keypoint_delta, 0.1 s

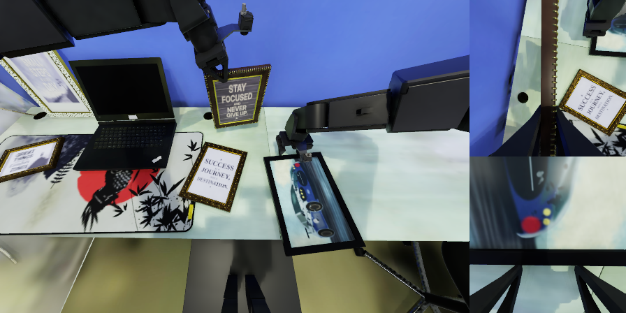R 213 479 298, 4 100 -8, -100 3 -9, 69. L -34 223 386, 32 93 17, 18 11 -98, 15. Base. Camera 495, -1 86 50, 100 1 0

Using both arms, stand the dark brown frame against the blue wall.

R500498484506499494497499493 L500500500498498514503502485
